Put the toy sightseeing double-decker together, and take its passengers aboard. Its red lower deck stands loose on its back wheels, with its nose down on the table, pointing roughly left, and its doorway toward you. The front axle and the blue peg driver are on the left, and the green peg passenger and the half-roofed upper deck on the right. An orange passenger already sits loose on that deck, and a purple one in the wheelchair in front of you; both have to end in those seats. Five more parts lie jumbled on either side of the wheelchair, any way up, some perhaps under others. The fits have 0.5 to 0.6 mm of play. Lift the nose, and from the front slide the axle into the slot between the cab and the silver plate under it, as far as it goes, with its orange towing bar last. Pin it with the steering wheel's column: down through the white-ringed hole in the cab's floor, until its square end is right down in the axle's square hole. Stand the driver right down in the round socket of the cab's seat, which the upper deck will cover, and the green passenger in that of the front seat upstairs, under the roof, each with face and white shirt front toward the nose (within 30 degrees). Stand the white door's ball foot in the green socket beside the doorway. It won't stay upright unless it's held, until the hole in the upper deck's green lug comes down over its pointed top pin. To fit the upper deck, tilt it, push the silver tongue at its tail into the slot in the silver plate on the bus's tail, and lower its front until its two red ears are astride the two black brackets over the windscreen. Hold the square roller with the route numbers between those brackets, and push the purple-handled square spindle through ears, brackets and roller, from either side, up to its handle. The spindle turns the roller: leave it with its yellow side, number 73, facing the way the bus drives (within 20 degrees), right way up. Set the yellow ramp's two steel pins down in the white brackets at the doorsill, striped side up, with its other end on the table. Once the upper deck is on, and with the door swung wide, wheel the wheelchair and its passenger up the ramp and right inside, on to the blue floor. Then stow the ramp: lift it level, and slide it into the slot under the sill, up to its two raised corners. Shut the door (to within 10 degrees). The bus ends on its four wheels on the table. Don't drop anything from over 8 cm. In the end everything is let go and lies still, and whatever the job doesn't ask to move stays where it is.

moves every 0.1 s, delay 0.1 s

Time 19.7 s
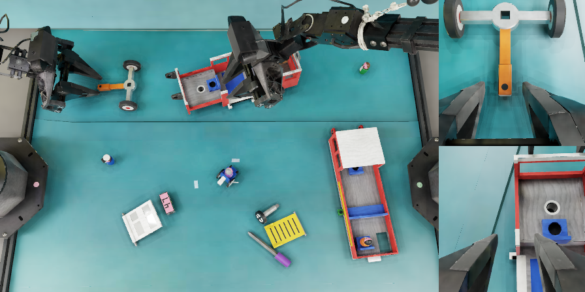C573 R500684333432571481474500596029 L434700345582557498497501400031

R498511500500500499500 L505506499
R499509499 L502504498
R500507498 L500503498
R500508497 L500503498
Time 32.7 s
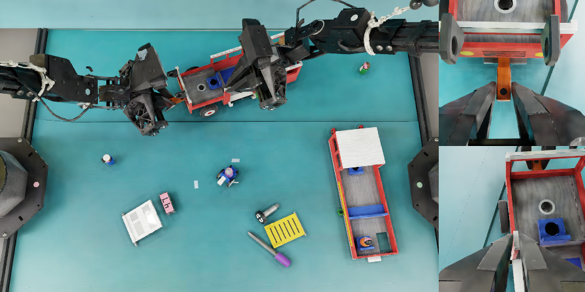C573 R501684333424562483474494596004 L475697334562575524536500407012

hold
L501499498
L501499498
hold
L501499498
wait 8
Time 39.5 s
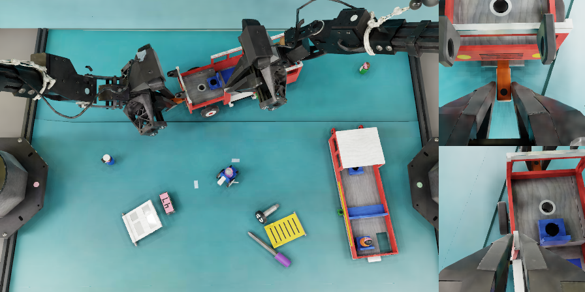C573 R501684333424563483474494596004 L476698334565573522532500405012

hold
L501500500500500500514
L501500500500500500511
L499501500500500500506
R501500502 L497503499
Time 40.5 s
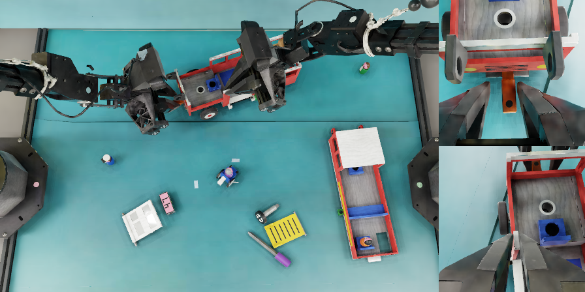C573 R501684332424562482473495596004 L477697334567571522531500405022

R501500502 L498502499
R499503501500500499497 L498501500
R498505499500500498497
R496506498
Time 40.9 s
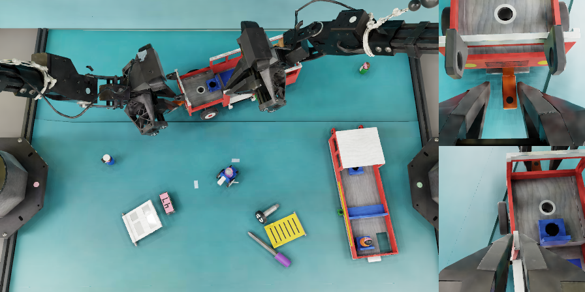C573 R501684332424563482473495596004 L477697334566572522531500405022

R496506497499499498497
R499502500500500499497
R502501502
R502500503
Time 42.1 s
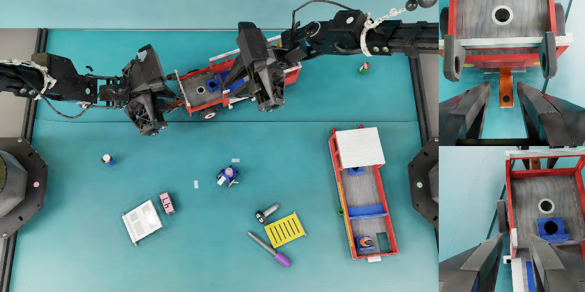C573 R501685333425564483473494596020 L476698334566572522531500405022

hold
R500498498
hold
hold
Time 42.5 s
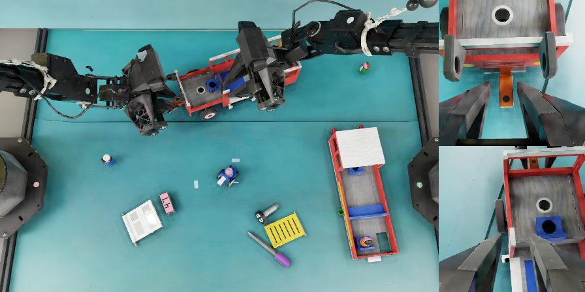C573 R501685333425565484474494596022 L476698334566572522531500405022

hold
R500501499
R500501498
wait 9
R509491502 L490492498500499500500
R519482503500501501500 L479484495500498500500
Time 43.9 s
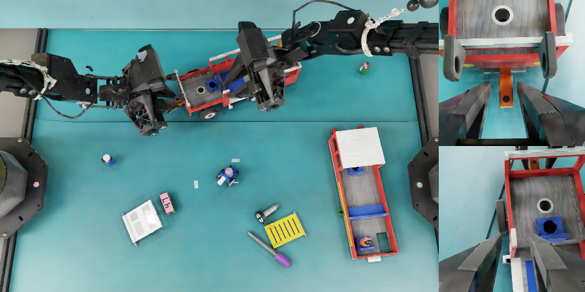C573 R501685333426565484474494596022 L476697334566572521531500405022

R518481497501501499500 L474482486498494503500
R514486491502500497500 L472485478496491506500
R507491488505499494500 L472490471496491508512
R502494488507499492500 L472493467497493508512
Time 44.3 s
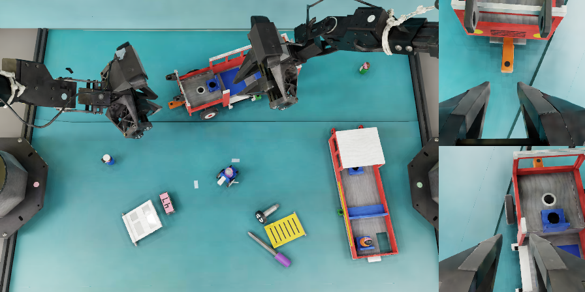C573 R506679331427566485474494596022 L467691330561575525541498409025

R500494491508499491500 L470496468496493508507
R500496495507499494500 L477498477496495506500
R499495496507499494500 L477501476496496506500
R499495494508500493500 L475501473495496507500
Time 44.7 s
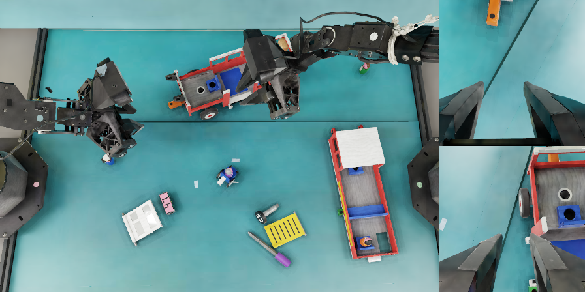C573 R507678326434574488473491596022 L458689321554580528548498412033

R499495491508499491500 L471501468495496507500
R497495493507498494500 L478502474496498506500
R498495492508498492522 L478505475495497508500
R499495488509499490523 L475507472493496510500
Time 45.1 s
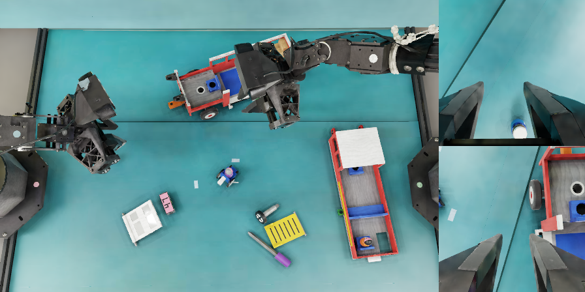C573 R509678322443582493472488595027 L449688312547584526553497415033

R498495486509498490513 L476506473493497510500
R498496480510497488500 L481507477493495513500
R499497476512497484500 L485508479491493516500
R498497470513496482500 L492509485492493516500
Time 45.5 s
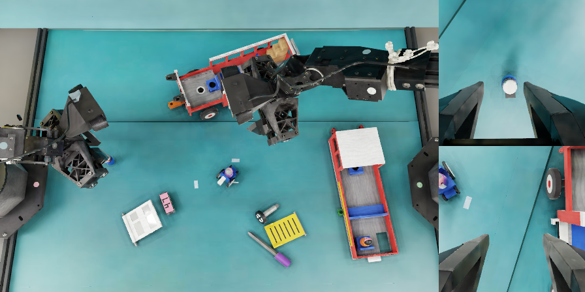C573 R510678315457590500470486594044 L441690304535591521559496420033

R497499466513495481500 L497510490493493515500
R498503466512496480500 L500507495496496509500
R498505466512497479500 L502504497499499505500
R498507466511497479500 L503501499
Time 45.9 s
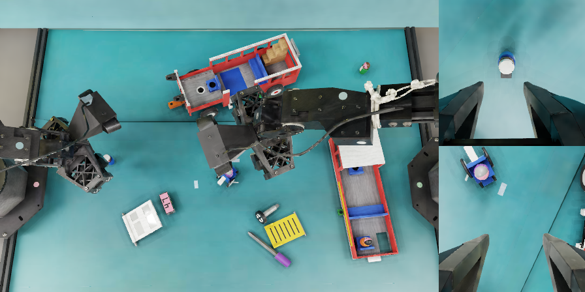C573 R511677302480597511462482591044 L438693301520597517566499425033

R497508465510497478500 L504500499
R497508466509497478500 L503500499
R497508466509497479500 L503500499
R498510468509498479500 L502500500
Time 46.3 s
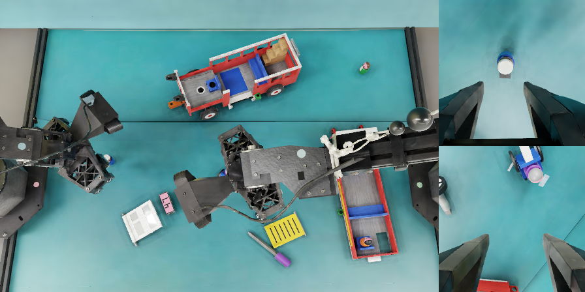C573 R513680288507598521454484588044 L438693300519597517566500424033

R498510468508498479500
R498511472508498478500
R498511474507498478500
R499514477506498478500
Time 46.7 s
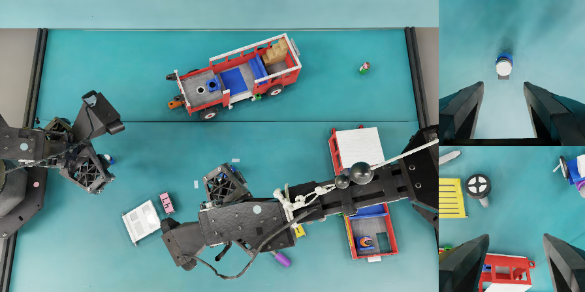C573 R513683276532590529448491585044 L439693300519597517565501424033

R500515482505498479500
R499511490504498486500
R499510494503499489500
R499509495502499489500
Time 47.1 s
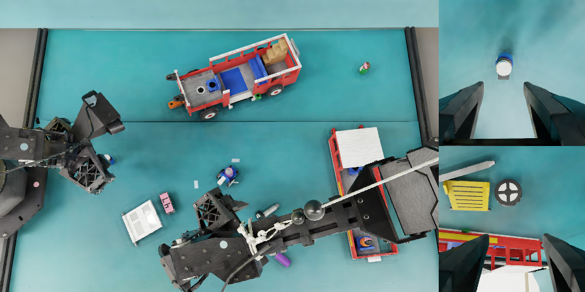C573 R515688270551579535446498584044 L439693300519597517565501424033

R499508497502499492500
R499507498501499496500
R498507499
R498508499
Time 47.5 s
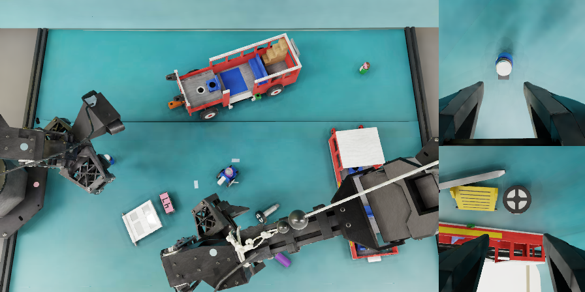C573 R515691269558573536446502584044 L439693300519597517565501424033

R498509499501499501500
R499509499
R500509500
R500507501
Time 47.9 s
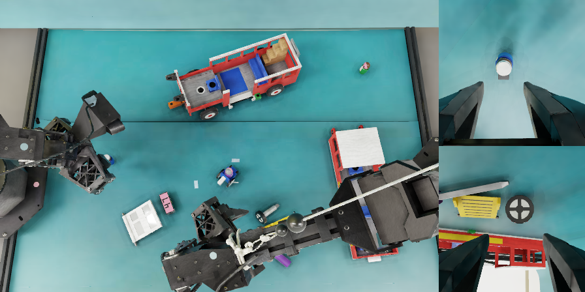C573 R515693268557574536445501584044 L439693300519597517565501424033

R501505502
R500503502
R500503502
R500503502
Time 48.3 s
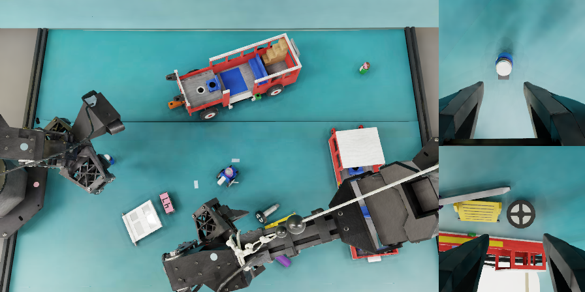C573 R515694267557574536445501583044 L439693300519597517565501424033

R500503502
R500501502
hold
hold
hold
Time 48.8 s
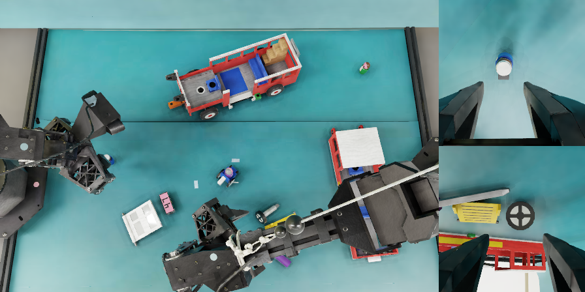C573 R515694268557573537445501583044 L439693300519597517565501424033

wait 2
R500500507500502502500 L500508503499501500500
R501500513500503504500 L499516506499503500500
R499497511500503504500 L497515506
R501497511500502504500 L496516505
R503499508500501503500 L497517503
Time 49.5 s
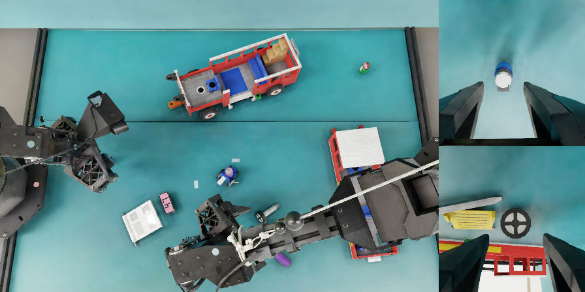C573 R516697270557574537446500584044 L440696302520597516563500422033

R504500506 L497516503
R502500504 L497511502
R501499503499500501500 L497507501
R501499502 L498506500
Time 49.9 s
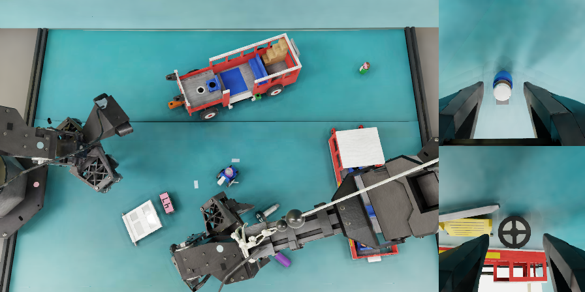C573 R518700271557574537446499584044 L441700302520597516562500421033

R501500502 L499505500
R501501501500500500500 L500504500500500500500
R502501501 L501503500
L501502500
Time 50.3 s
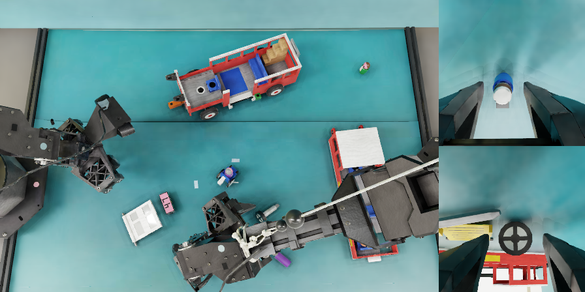C573 R519701272557573537446499584044 L441701302520597516562500422033

L499502500
hold
hold
R499498500
R499498500
R499498500
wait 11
R500500500500500500460 L500500500500501500467
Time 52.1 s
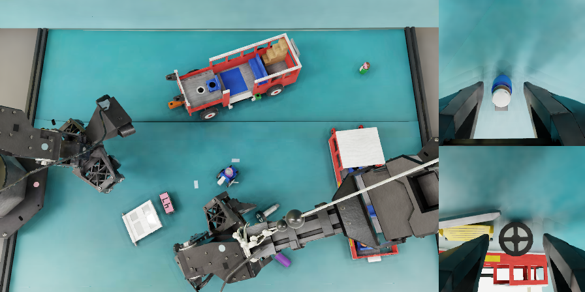C573 R520701272557573537446499584044 L441701302520597516562500422033

R500500500500500500460 L500500500500501500467
R500500500500500500470 L500500500500500500480
R500501500499500500474 L500500500500500500485
R500501500500500500474 L500500500500500500485
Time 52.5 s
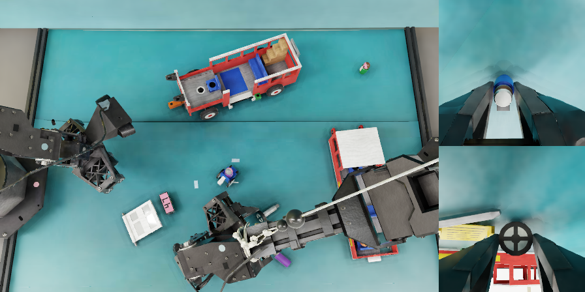C573 R520701272557573537446499584027 L441701302520597515562500422016

R500500500500500500474 L500500500500500500485
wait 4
R496490506499499501490
R491480511
R492479517497500506490
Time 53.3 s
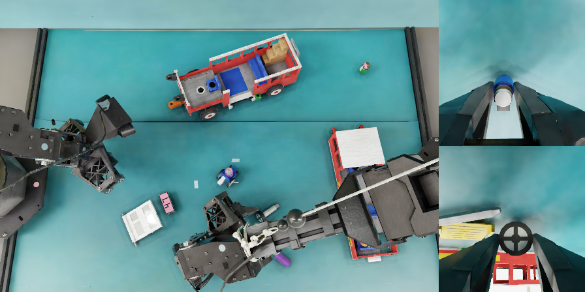C573 R519700272557574537446500584027 L441701302520597515562500422016

R492483520495501511490
R491484526493501516490
R489484531492501518490
R486484535491502519490
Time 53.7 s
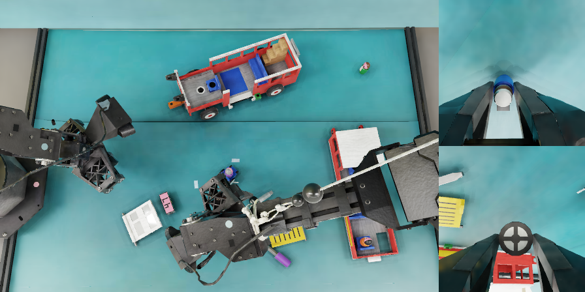C573 R515694279545583532446497584027 L441701302520597515562500422016

R486484537491502519490
R490490528494502513490
R490490527494502512490
R488491528493501513490
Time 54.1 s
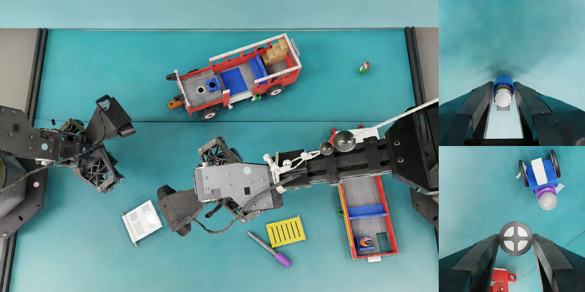C573 R511688291527593523450493586027 L441701302520597515562500422016

R488491527494501513490
R488490533494502513490
R487491533493501514490
R487492530493501513490
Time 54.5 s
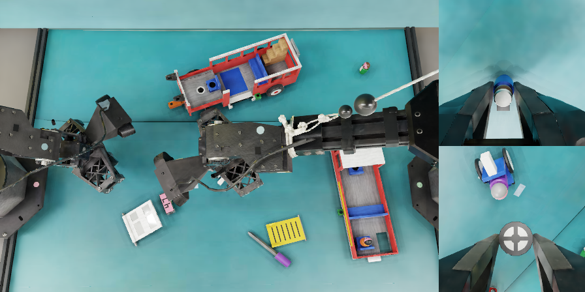C573 R506684300512598515452492588027 L441701302520597515562500422016

R486491532493502513490
R485492533492502514490
R486492530493502513490
R485491532493503514490
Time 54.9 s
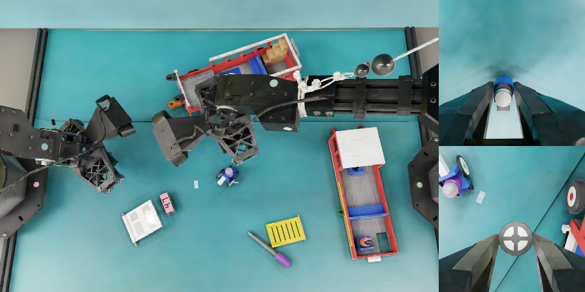C573 R501681311496600507455492589027 L441701302520597515562500422016

R482490532492502516490
R483490529493502515490
R483497531491502515490
R483502530490502514490
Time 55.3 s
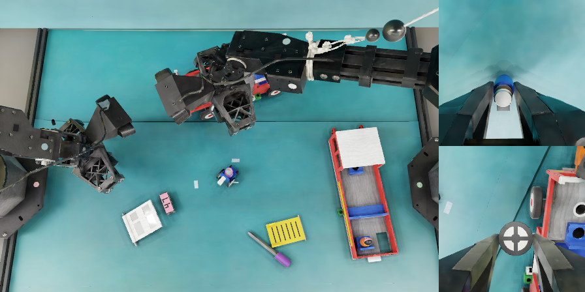C573 R496678322480598498458493591027 L441701302520597515562500422016

R485505524492502511490
R489510522491503510490
R489511519491502511490
R490511516491502511490
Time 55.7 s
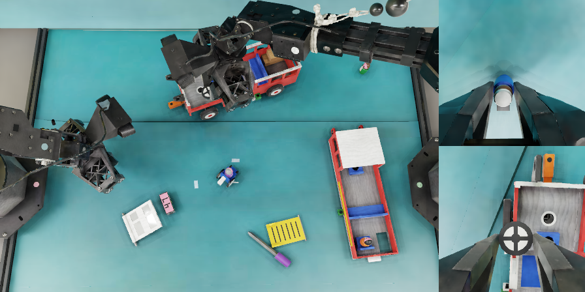C573 R492678330465593489460496592027 L441701302520597515562500422016

R495512512493503506490
R496512509493502505490
R496513506493501505490
R496513507493501506490
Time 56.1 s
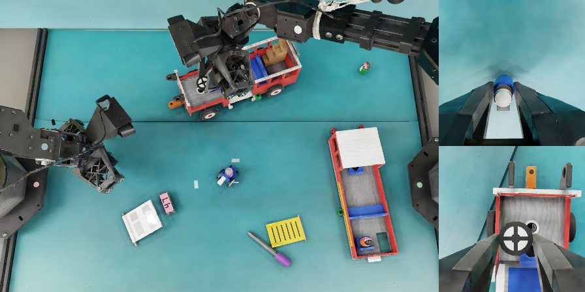C573 R490678334455588483462498592027 L441701302520597515562500422016

R497512509495502504490
R497510509497503503490
R496509508498502502490
R496509506
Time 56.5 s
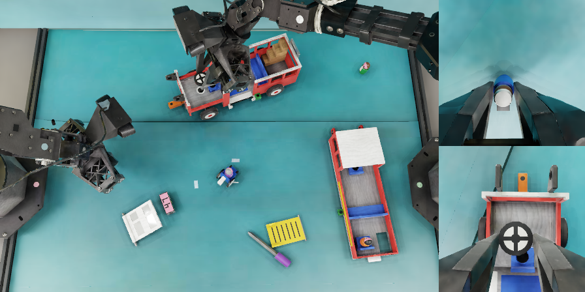C573 R489678337450584481463499593027 L441701302520597515562500422016

R498509504
R498508504
R497506503
R497506503
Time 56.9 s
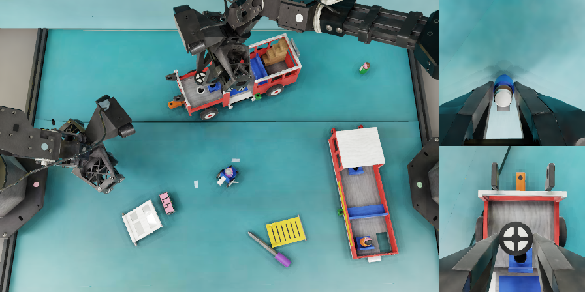C573 R489679337450584481464500593027 L441701302520597515562500422016

R497506503
R497504502
R499503502
hold
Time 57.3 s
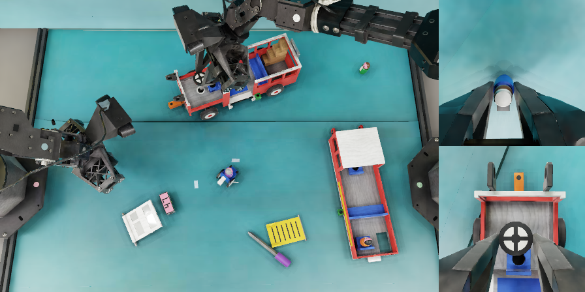C573 R488680338450584480464501593027 L441701302520597515562500422016

hold
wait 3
R499503501
R498506501
R498504501
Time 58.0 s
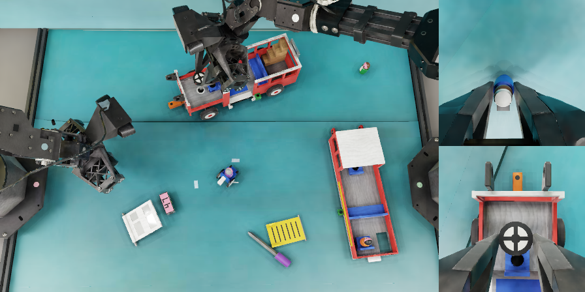C573 R488681338449584480464501593027 L441701302520597515562500422016

R499502500
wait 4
R500500499499501500490
R500503499
R500505499
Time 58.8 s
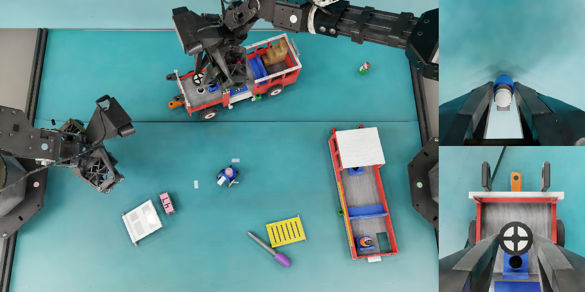C573 R488682338449584480464501593027 L441701302520597515562500422016

R502508498499500499490
R505510497
R506509496498500498490
R505510497
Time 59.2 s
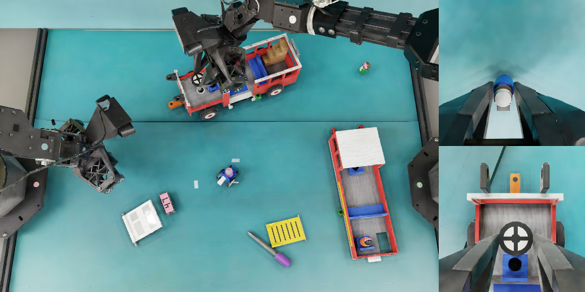C573 R487683338449583480464501593027 L441701302520597515562500422016

R505512498
R505513498
R504512498
R504513498
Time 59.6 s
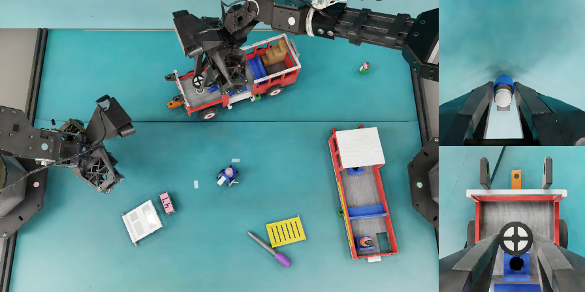C573 R488685338449583479464501593027 L441701302520597515562500422016

R505512497
R505513497
R504513498
R504511497
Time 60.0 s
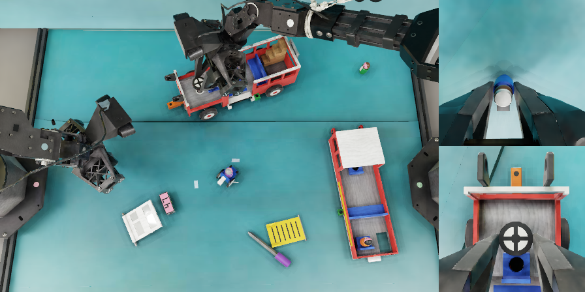C573 R488687338449583479465501593027 L441701302520597515562500422016

R503509499499500499490
R501508500500500500490
R501508500
R502506500
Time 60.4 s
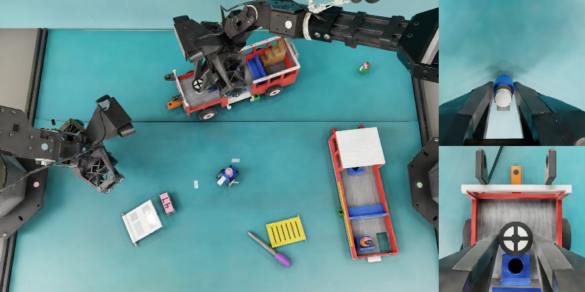C573 R487688338448583479464501593027 L441701302520597515562500422016

R503506499
R503506499
R504506499
R504506499
R503506499
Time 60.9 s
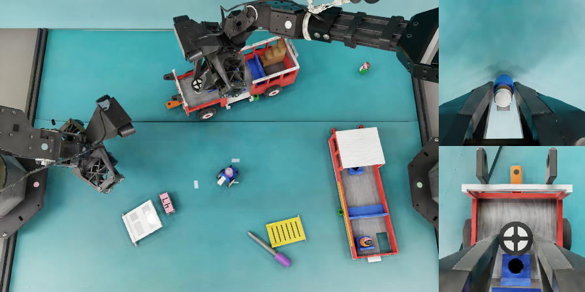C573 R487688338448583480465501594027 L441701302520597515562500422016

R503503499
R502502499
hold
hold
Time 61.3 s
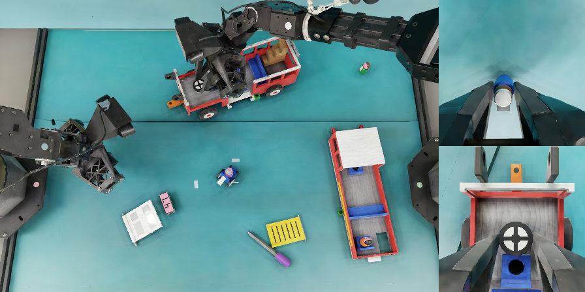C573 R487689338449583480465501594027 L441701302520597515562500422016

hold
R500500499500499500514
R500500499500499500507
hold
hold
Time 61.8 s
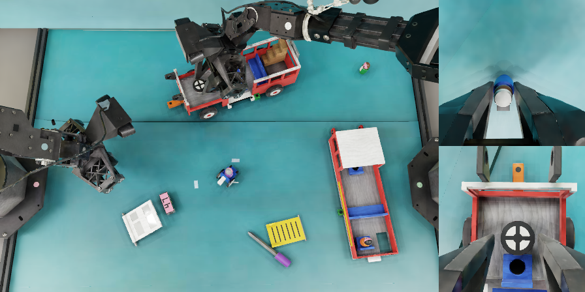C573 R488690338449583479464501593034 L441701302520597515562500422016

hold
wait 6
R507481502500501501500 L504485501500501499490
R514463505501501502500 L508470502501502498490
R522459507501503504500 L514459505502502498490
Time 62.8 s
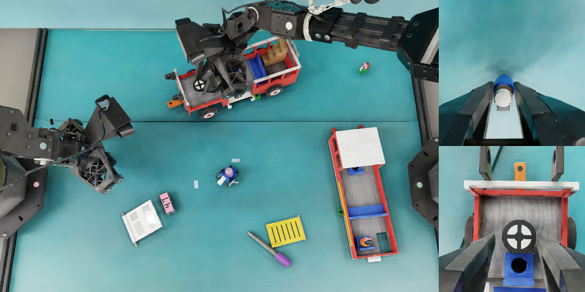C573 R489688338449584479464501593034 L441699302519597515561500421016

R527464509501505506500 L517456508502503498490
R530472508501506506500 L518456510502504499490
R522480505500505505500 L514466509502502498490
R525483505500504505500 L518470512502501499490
